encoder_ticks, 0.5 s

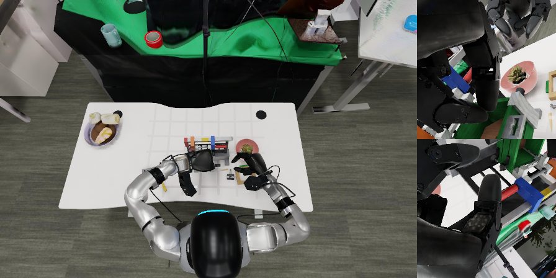R joints -4 -58 24 -7 9 -14 -13, 286 -116 184, 14 82 -55, 84 19 50, 20, tips -8 72 127, 1 103 125, -44 50 62. L joints -71 48 -81 4 41 -21 16, 306 9 171, 34 -4 -94, 22 97 4, 2, tips -14 -79 123, -8 -87 118, -52 -47 58. Camera 1 3 1077, 42 -2 -91, -8 -100 -2
2007,1394,2321,1967,2151,1893,1898,20,-8,72,127,1,103,125,-44,50,62,1237,2593,1125,2098,2518,1809,2226,2,-14,-79,123,-8,-87,118,-52,-47,58

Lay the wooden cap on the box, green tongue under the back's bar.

2075,1360,2334,1991,1863,1753,1745,30,-8,72,127,1,103,125,-44,50,62,1237,2593,1125,2097,2518,1809,2226,0,-13,-80,123,-8,-87,118,-52,-47,58
